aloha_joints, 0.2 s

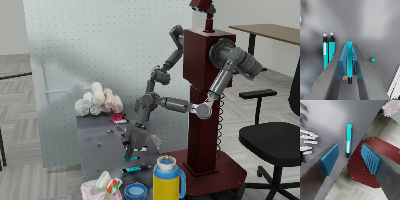R joints 148 -115 16 55 39 -106 -43, 352 -84 45, 11 -23 -97, -91 -42 0, 45. L joints -125 -85 132 -73 -14 81 -38, 560 293 39, 34 0 -94, 0 -100 0, 10. Camera 945 1682 855, -32 -88 -34, -94 34 0
[-2.174, -1.482, 2.296, -1.273, -0.238, 1.409, -0.661, 0.13, 2.578, -2.011, 0.279, 0.952, 0.680, -1.854, -0.751, 0.60]

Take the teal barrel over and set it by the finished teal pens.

[-2.170, -1.481, 2.296, -1.270, -0.237, 1.403, -0.660, 0.00, 2.580, -2.015, 0.272, 0.933, 0.686, -1.840, -0.747, 0.27]
